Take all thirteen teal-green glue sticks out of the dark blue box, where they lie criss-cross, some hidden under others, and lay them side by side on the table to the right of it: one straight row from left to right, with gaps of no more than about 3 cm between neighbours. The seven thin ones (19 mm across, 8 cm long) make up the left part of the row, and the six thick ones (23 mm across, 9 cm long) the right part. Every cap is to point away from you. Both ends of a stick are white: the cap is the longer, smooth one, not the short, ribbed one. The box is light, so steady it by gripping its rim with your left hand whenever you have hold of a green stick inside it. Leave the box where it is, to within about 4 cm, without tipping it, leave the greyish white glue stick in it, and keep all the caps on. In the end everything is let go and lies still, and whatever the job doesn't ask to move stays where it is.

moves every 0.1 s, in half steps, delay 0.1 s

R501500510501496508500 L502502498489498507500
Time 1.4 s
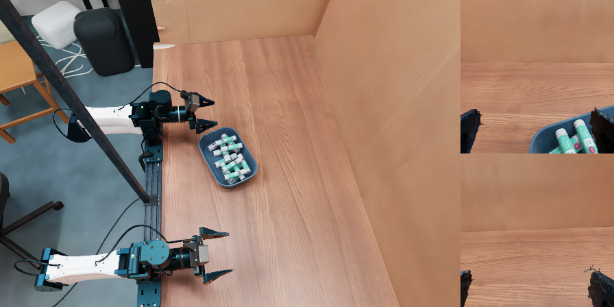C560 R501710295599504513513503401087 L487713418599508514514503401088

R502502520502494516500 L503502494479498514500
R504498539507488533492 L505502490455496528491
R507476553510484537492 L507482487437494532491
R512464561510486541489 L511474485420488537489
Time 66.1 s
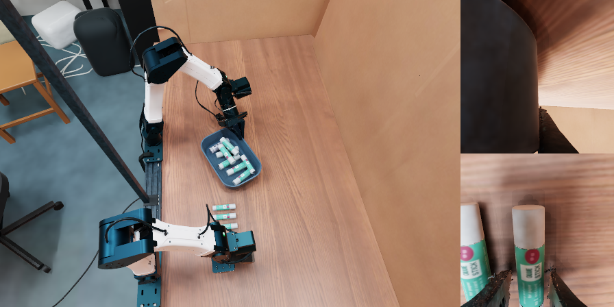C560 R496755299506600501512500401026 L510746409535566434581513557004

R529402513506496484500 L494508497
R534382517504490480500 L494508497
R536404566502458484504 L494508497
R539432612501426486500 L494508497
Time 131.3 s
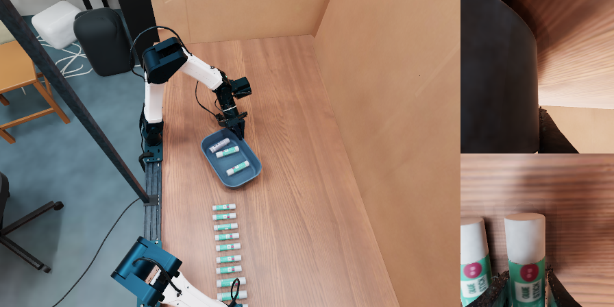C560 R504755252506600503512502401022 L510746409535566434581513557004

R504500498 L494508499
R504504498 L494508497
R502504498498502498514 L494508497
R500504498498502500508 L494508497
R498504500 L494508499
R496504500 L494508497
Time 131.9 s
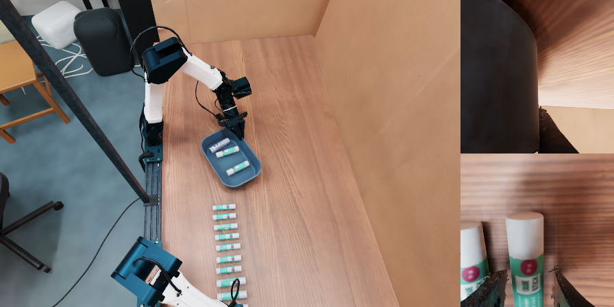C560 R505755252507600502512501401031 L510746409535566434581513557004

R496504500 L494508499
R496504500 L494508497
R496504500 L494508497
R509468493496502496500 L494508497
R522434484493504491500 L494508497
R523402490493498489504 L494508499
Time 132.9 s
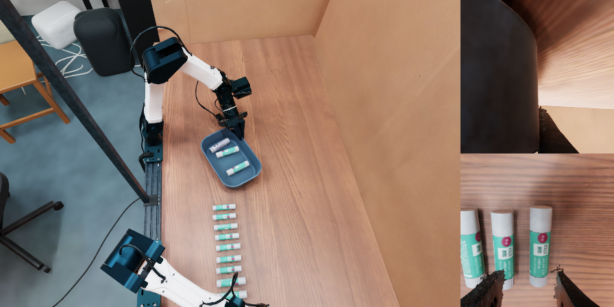C560 R506741257508600502522501403038 L510746409535566434581513557004

R494474662496394502500 L494508499
R503474661494390499506 L494508497
R513470662494390495500 L494508497
R513468660494390495507 L494508497
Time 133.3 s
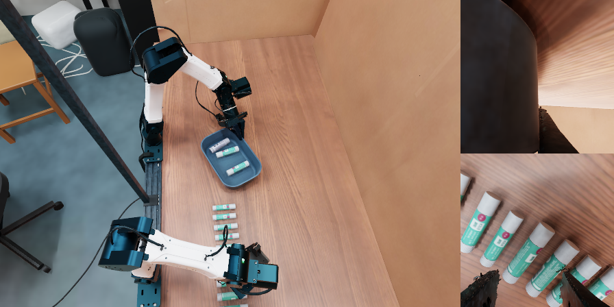C560 R506738286502600506573502431046 L510746409535566434581513557004

R519464661495390493505 L494508497
R515470660495390493506 L494508499
R511474660494390495500 L494508499
R511474660495390493507 L494508497
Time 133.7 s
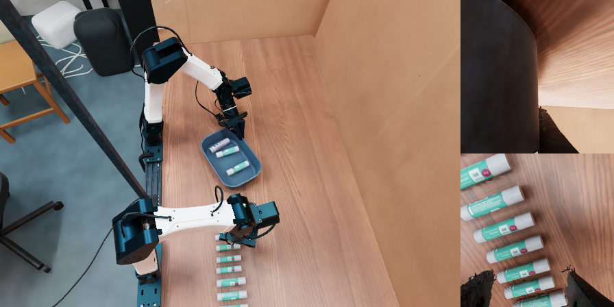C560 R508734315499600506599502486053 L510746409535566434581513557004

R513474662495388491505 L494508497
R510476664495386491505 L494508499
R510478664497386492500 L494508499
R509490658497388492500 L494508497
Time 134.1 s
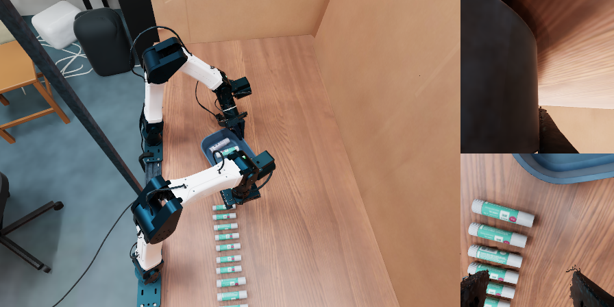C560 R508732344497600503589501545061 L510746409535566434581513557004

R508502651497388494500 L494508497
R506526645495390493500 L494508497
R506544645497390494500 L494508499
R506560605497414494500 L494508499
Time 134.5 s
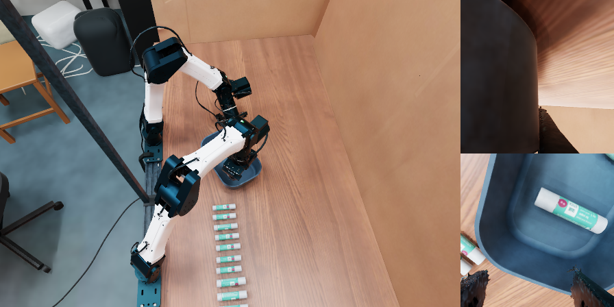C560 R509734372496600500550502586061 L510746409535566434581513557004

R505568569499436494500 L494508497
R509552531499464494500 L494508497
R513538515501480494500 L494508499
R512518505501490494500 L494508497
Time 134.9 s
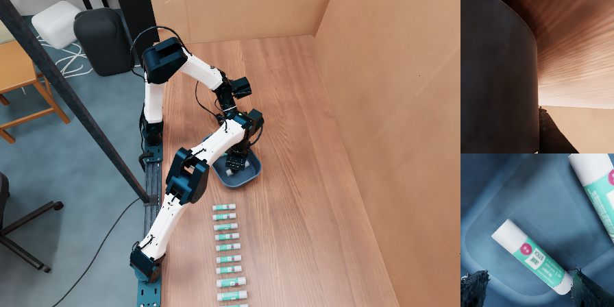C560 R508746383497600499521502598061 L510746409535566434581513557004

R504512498498494498500 L494508499
R501508494 L494508499
R501506494 L494508497
R501506494 L494508497
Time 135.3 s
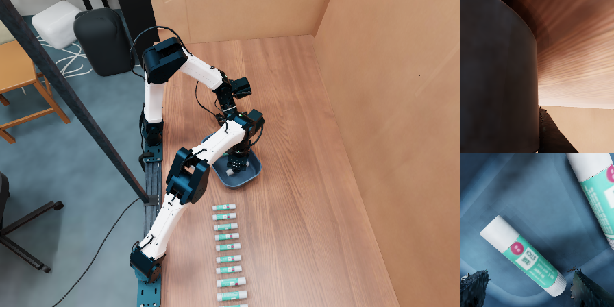C560 R509747384498600500519501598061 L510746409536566434581513557004

R501506494 L494508499
R501506494 L494508499
R501506494 L494508497
R501506494 L494508497
R502504496 L494508497
R502502496 L494508499
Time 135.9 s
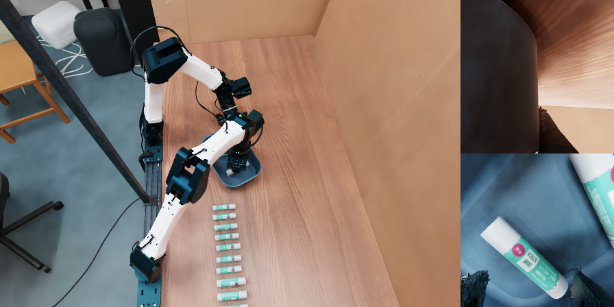C560 R509747384498600499518501598061 L510746409536566434581513557004

R502502496 L494508499
R502502496 L494508499
R502502496 L494508497
R502502496 L494508497
R502502496 L494508499
L494508499
L494508497
L494508499
L494508499
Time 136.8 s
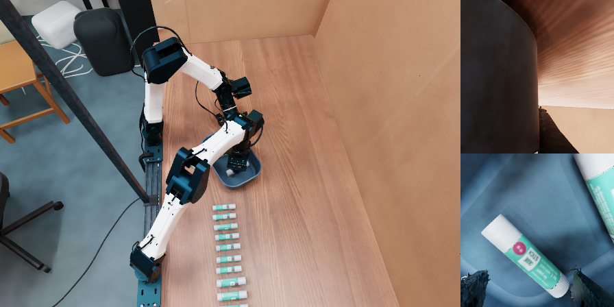C560 R509747383498600499518502598061 L510746409536566434581513557004

R500516498 L494508497
R500530498498498500500 L494508497
R500538498 L494508497
R500538498 L494508499
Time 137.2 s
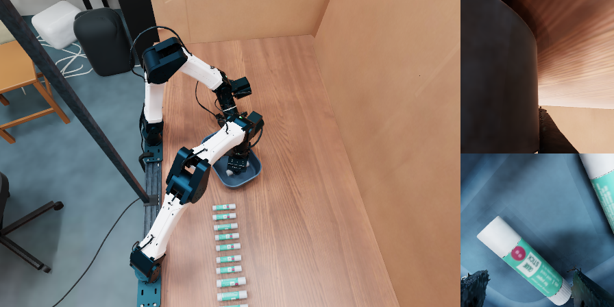C560 R509750383499600499518502598061 L510746409536566434581513557004

R498536498 L494508499
R498530498 L494508499
R498520498498500502495 L494508497
R500510500498500500495 L494508497
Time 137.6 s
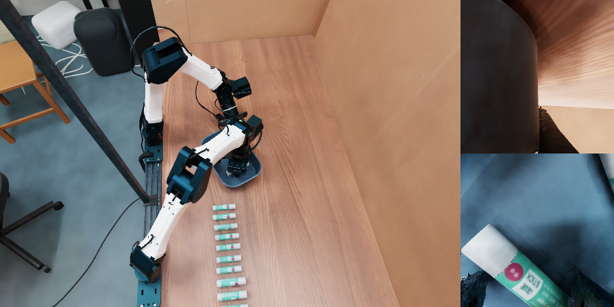C560 R509755383499600498517502599061 L510746409536566434581513557004

R500508500500500500490 L494508497
R500506500500500500490 L494508499
R498506500500500500490 L494508497
R498504500500500502490 L494508497
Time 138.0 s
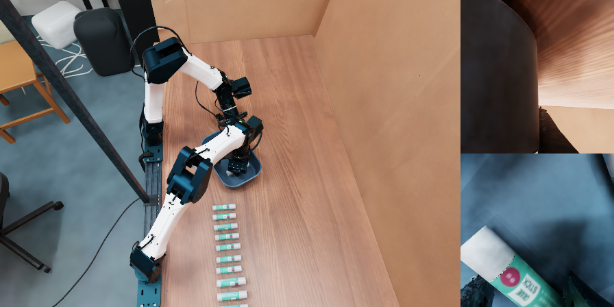C560 R509755383499600498517502599048 L510746409536566434581513557004

R498504498498500502490 L494508499
R498504498498500502490 L494508499
R498504500498500500490 L494508497
R498504500500500500490 L494508497
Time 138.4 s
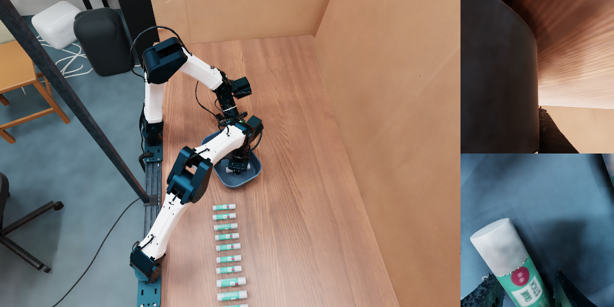C560 R510755383500600499517502599032 L510746409536566434581513557004

R498504500500500502490 L494508499
R496504498498500502490 L494508499
R498504498498500502490 L494508499
R498502498498500502490 L494508499
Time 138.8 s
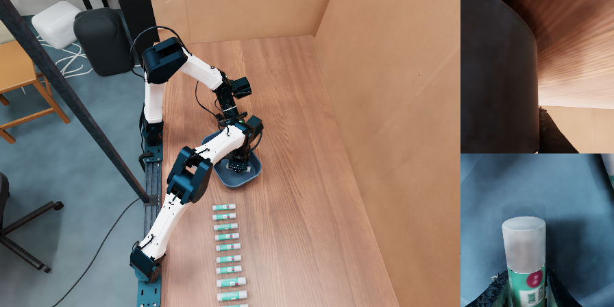C560 R510755383500600499517501599022 L510746409536566434581513557004

R498504498498500502495 L494508499
R498504498498500502495 L494508499
R502470504502500498495 L494508499
R507438511506500497505 L494508497
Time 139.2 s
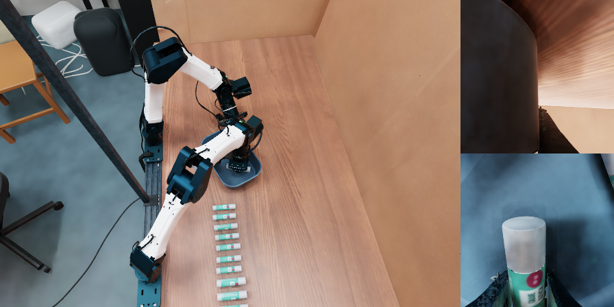C560 R510755383500600498517502599022 L510746409536566434581513557004

R511412513513502495500 L494508497
R518392520519502492500 L494508499
R513368511521506494500 L494508499
R511338511527510495500 L494508499
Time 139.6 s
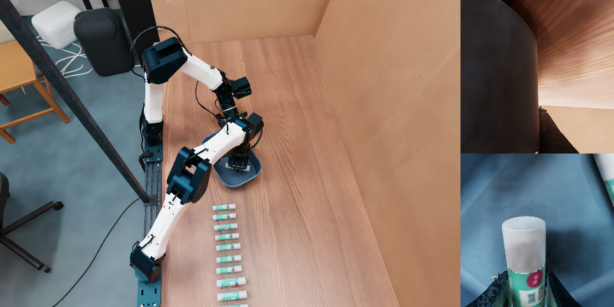C560 R509750382498600496517505599022 L510746409536566434581513557004

R509356465525536492500 L494508497
R510388413521564492500 L494508499
R505428360511590495500 L494508499
R505458342504602498500 L494508499
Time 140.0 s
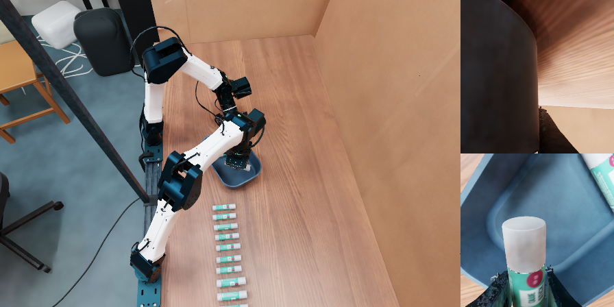C560 R509735373500600501533499594022 L510746409536566434581513557004

R502472337502608500500 L494508499
R503476340500610498500 L494508499
R505476342502610496500 L494508499
R507478344505610494500 L494508499
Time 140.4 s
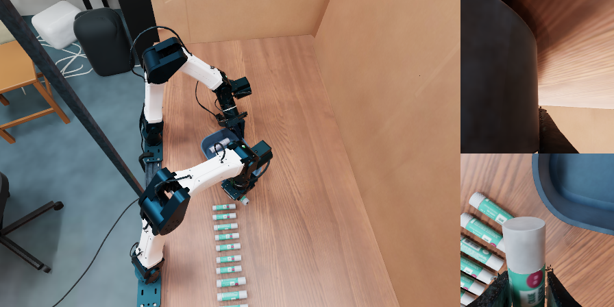C560 R508734343497600498576504564022 L510746409536566434581513557004

R505484344505610492500 L494508497
R505490344505610492500 L494508497
R503494346505608492500 L494508499
R503496346505606492500 L494508499
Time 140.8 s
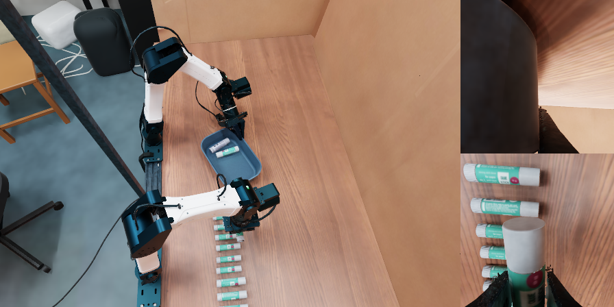C560 R508735315497600498599504512022 L510746409536566434581513557004

R503496346503606492500 L494508497
R505496346503604490500 L494508499
R511498344503604490500 L494508499
R517500343501602492500 L494508499
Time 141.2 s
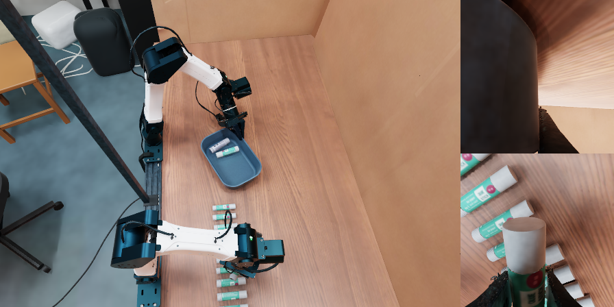C560 R508737287497600499590503456022 L510746409536566434581513557004

R515500341501602492500 L494508497
R517502339501600494500 L494508497
R522498337499600490500 L494508499
R524496336497600490500 L494508497
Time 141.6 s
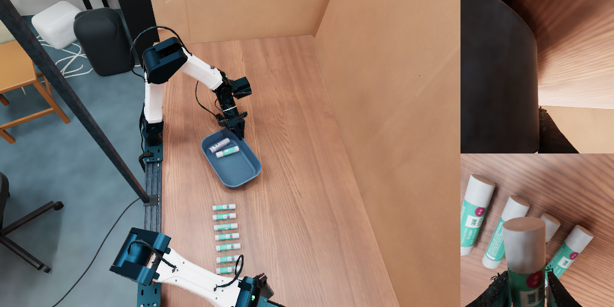C560 R506740259496600501553503415022 L510746409536566434581513557004

R511528385499580494500 L494508497
R501558432502558496500 L494508499
R498560480502534498500 L494508499
R497554508504518500500 L494508499
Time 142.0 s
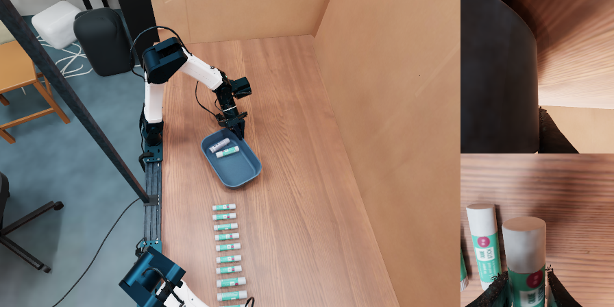C560 R507747241498600500517500401022 L510746409536566434581513557004

R499536510504508500500 L494508497
R503528506502504498500 L494508497
R504516504 L494508499
R504506504 L494508499
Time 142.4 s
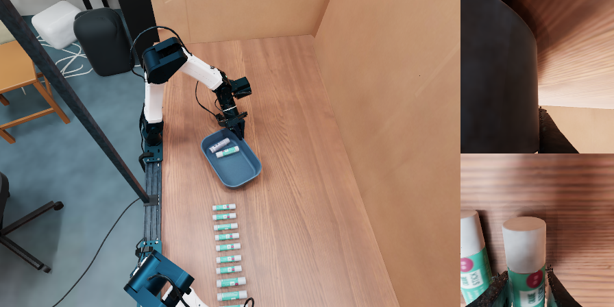C560 R506754242497600501513501401022 L510746409536566434581513557004

R506500503 L494508499
R508498501 L494508497
R508498501 L494508499
R508498501 L494508499
R508498501 L494508499
R508498501 L494508497
R508498501 L494508499
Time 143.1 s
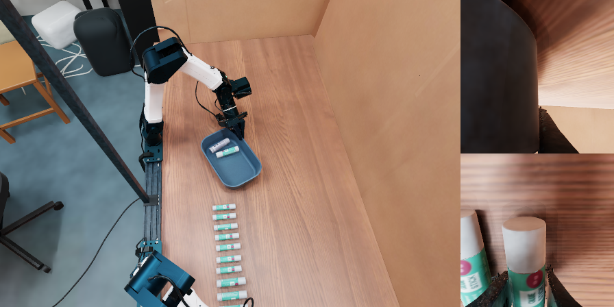C560 R505755242497600501513501401022 L510746409536566434581513557004

R506498501 L494508499
R506498501 L494508499
R504498500 L494508499
R504498500 L494508499
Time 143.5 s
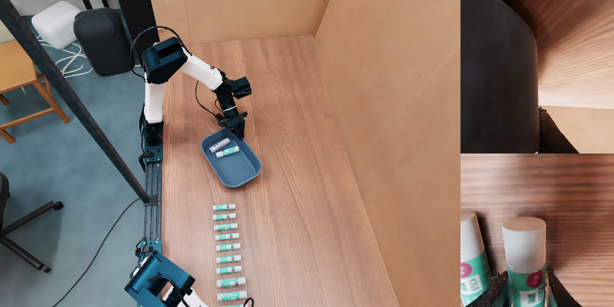C560 R506755242497600502512502401022 L510746409536566434581513557004

R504498500 L494508499
R504498500 L494508499
R504498500 L494508497
R504498500 L494508497
R504498500 L494508499
L494508499
L494508499
L494508499
R502504498 L494508499
R502508498 L494508497
R500508500500500500514 L494508499
R496508502500500502508 L494508499
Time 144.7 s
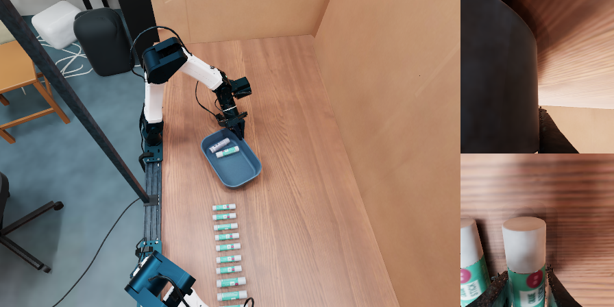C560 R507755242499600501512501401024 L510746409536566434581513557004

R494506501 L494508499
R494506503 L494508499
R494506503 L494508497
R492506503 L494508499
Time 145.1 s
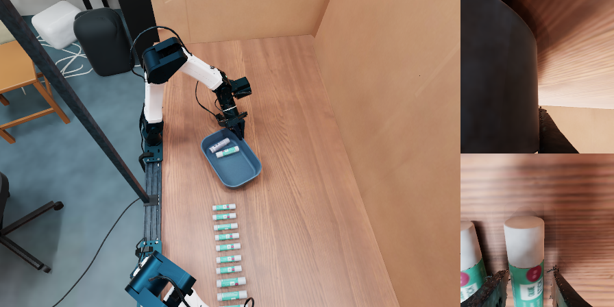C560 R507755242499600501512501401031 L510746409536566434581513557004

R492506503 L494508499
R505470492496498498500 L494508499
R516434483493498491500 L494508499
R515406487493498489500 L494508499
R515386491493500487500 L494508497
R499406550496498483504 L494508499
R488436603500496482500 L494508499
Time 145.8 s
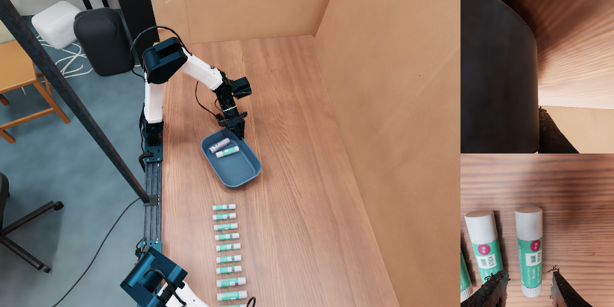C560 R508745242500600500512500401031 L510746409536566434581513557004

R475462654506494482500 L494508499
R476476666508498481500 L494508499
R478480667510500481500 L494508499
R476478664510504481500 L494508499
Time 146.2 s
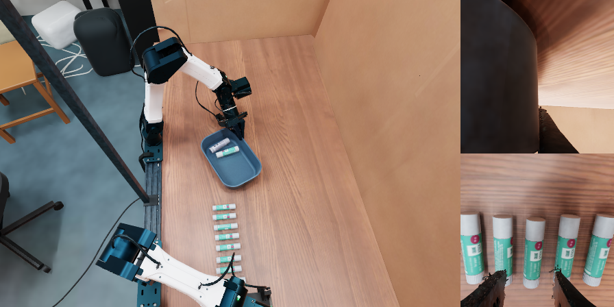C560 R506738266510599502520500402033 L510746409536566434581513557004

R476480662512506481500 L494508497
R477480659510508481500 L494508499
R475482656512510483500 L494508499
R473482652511512485500 L494508499
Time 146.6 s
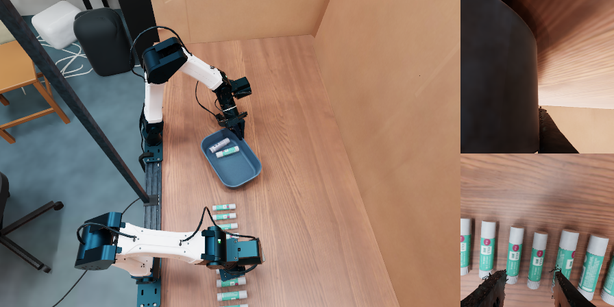C560 R504735297521597508528502404033 L510746409536566434581513557004

R481480651509516485500 L494508499
R489478652508516485500 L494508497
R496476648508518483500 L494508499
R502474649508518481500 L494508499
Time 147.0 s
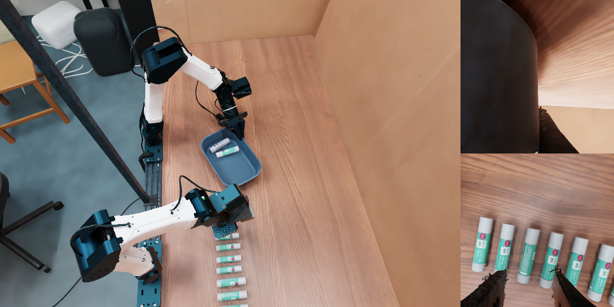C560 R499733326527595516534506406034 L510746409536566434581513557004

R502474649508518479500 L494508499
R502476649508516477500 L494508499
R504480645508514477500 L494508499
R507484639506514476500 L494508499
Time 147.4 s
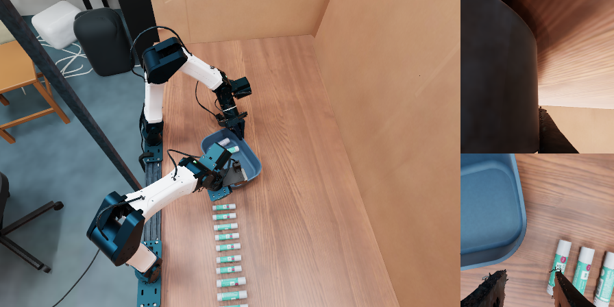C560 R496732355534592521535508407034 L510746409536566434581513557004

R509490641506512475500 L494508499
R508494649509510473500 L494508499
R505506641506508475500 L494508499
R503514633504506476500 L494508499
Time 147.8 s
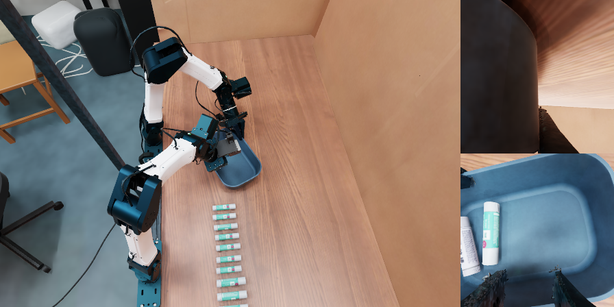C560 R494733382542587525537509408034 L510746409536566434581513557004

R513536590500508482500 L494508499
R523552552499508486500 L494508499
R531548515497508488500 L494508499
R532536503497508490500 L494508499
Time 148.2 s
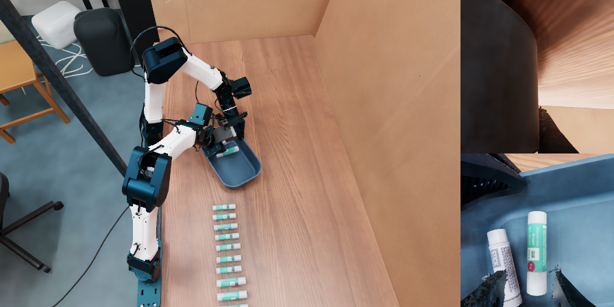C560 R493742398546585526538508408034 L510746409536566434581513557004

R527516495497506492500 L494508499
R523506490497506492500 L494508499
R521500490497506492500 L494508499
R519500490495504491500 L494508499
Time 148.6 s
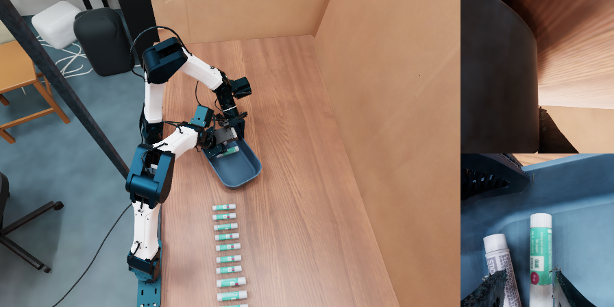C560 R493745400547584527538508408034 L510746409536566434581513557004

R519502488495504493500 L494508499
R519500488495504493500 L494508497
R519500488495504493500 L494508499
R517500490495504493500 L494508499
R517500490495504493500 L494508499
R517500490495504493500 L494508499
R519500490495504493500 L494508499
R519500490497504494500 L494508499
R515500491497504494500 L494508499
R515498491497504494500 L494508499
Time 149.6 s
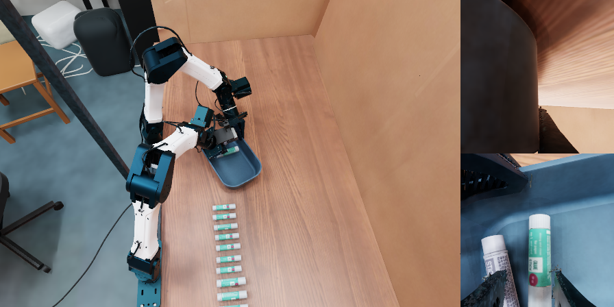C560 R494746400548584526537507408034 L510746409536566434581513557004

R515498491497504494500 L494508499
R513498491497504494500 L494508499
R513498493496502496500 L494508499
R513498493 L494508499
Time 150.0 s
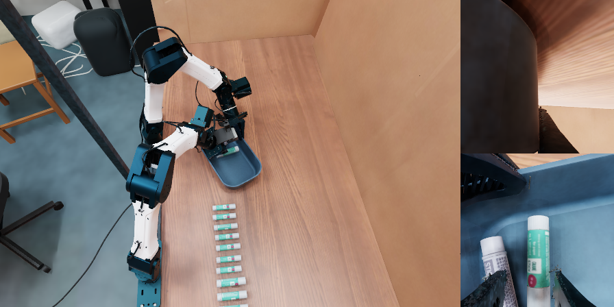C560 R494746400548584526537507407034 L510746409536566434581513557004

R513498493 L494508499
R513498493 L494508499
R513498493 L494508499
R513498493 L494508499
R513498493 L494508499
R511498493 L494508499
R511498495 L494508499
R506498499 L494508499
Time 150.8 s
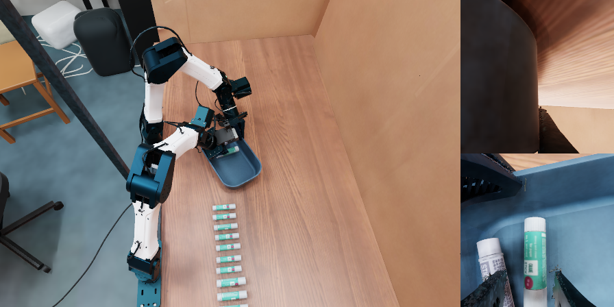C560 R495746399549584525537506407034 L510746409536566434581513557004

R504498498 L494508499
R504498498 L494508499
R504498500 L494508499
R504498500 L494508499
R504498500 L494508499
R504498500 L494508499
R504498500 L494508499
R504496500 L494508499
R502496500 L494508499
L494508499
L494508499
L494508499
R502512496501500494500 L494508499
R507526493501502488500 L494508499
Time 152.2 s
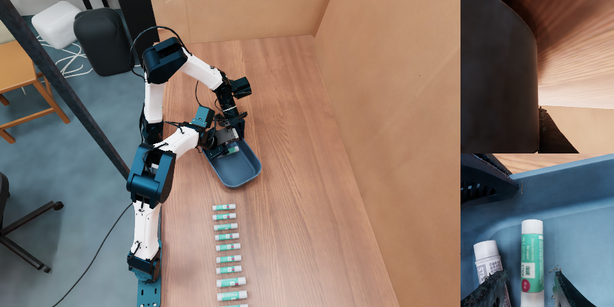C560 R496745399550583524536505407034 L510746409536566434581513557004

R513544489499502486500 L494508499
R514562479493502491500 L494508499
R510566481490500495500 L494508499
R508564485492500499500 L494508499
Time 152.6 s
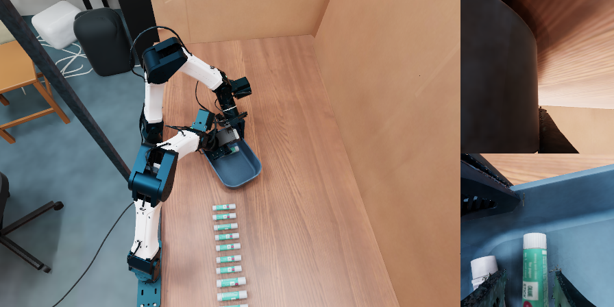C560 R499749401556578527536506407034 L510746409536566434581513557004

R505552486494500501500 L494508499
R503544486494500501500 L494508499
R499532486496498502495 L494508499
R495522487496498502495 L494508499
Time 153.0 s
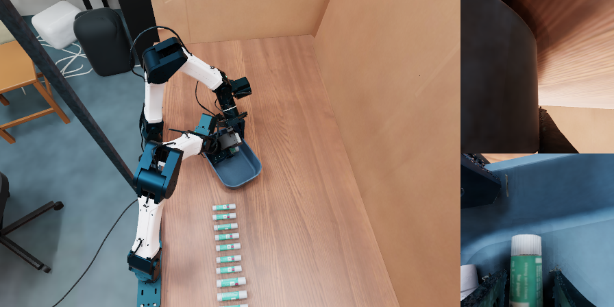C560 R501755401557578526536505407033 L510746409536566434581513557004

R493522485496498504490 L494508499
R492522483496500504490 L494508499
R492522483496500504490 L494508499
R491522485496500504490 L494508499
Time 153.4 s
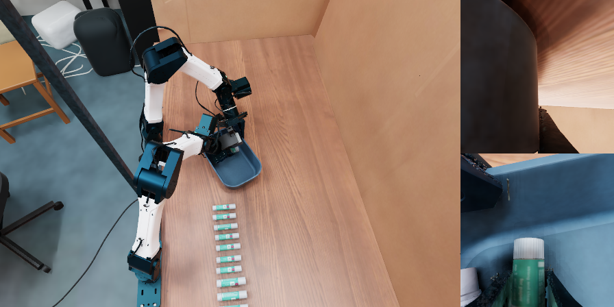C560 R501755401557578526536505407022 L510746409536566434581513557004

R492522483496500504495 L494508499
R491522485496500504495 L494508499
R497482494500500502495 L494508499
R500442504506500499505 L494508499
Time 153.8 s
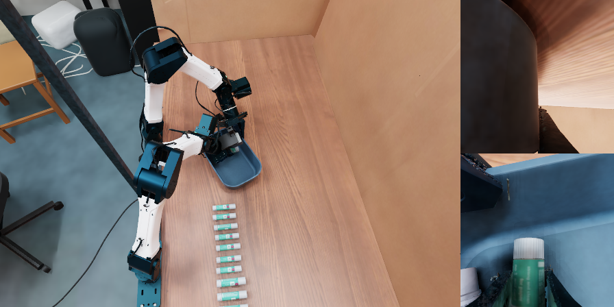C560 R501755401557578526536505407022 L510746409536566434581513557004

R496434500522500502500 L494508499
R494428495538502504500 L494508499
R497406472549492509500 L494508499
R499396450553484511500 L494508499
